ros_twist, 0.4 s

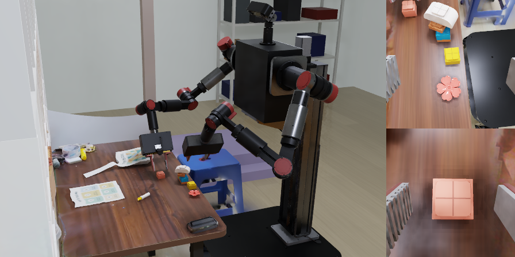R 457 -98 46, 0 50 -86, 100 1 1, 54. L 369 140 183, -7 -68 -73, -100 10 0, 69. Camera 946 1676 904, -32 -88 -34, -94 34 0

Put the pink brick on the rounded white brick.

right_twist: {linear: {x: -0.002, y: 0.005, z: -0.028}, angular: {x: 0.00, y: 0.00, z: 0.00}}
right_gripper: {position: 0.053}
left_twist: {linear: {x: 0.000, y: 0.000, z: 0.000}, angular: {x: 0.00, y: 0.00, z: 0.00}}
left_gripper: {position: 0.069}
